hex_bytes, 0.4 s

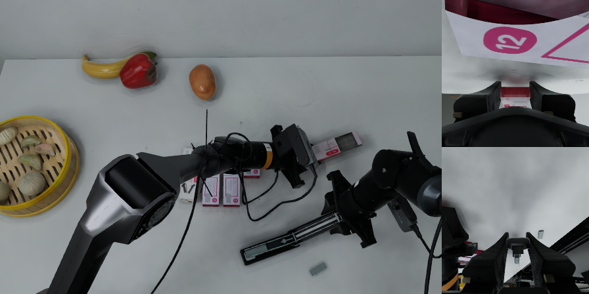R 193 772 201, -25 96 -9, 33 0 -94, 32. L 172 813 359, 81 54 22, -27 1 96, 36. Camera 830, -3 90 43, 100 3 0

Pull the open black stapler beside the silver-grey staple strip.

800800800800800800B438037FC8018048067FEA69
